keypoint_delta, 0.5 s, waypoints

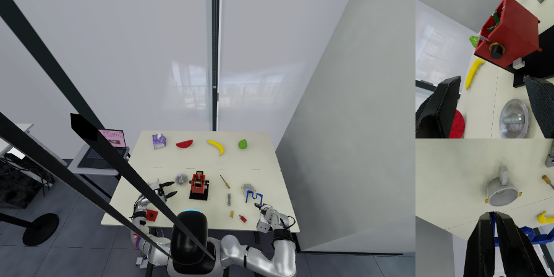R 257 855 278, 0 86 51, -95 -16 28, 5. L -217 865 398, 89 12 45, 14 85 -50, 59. Camera 1005, -2 74 67, 100 3 0

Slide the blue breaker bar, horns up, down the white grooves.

R368408575444522441468516457 L500500500501504498499496502
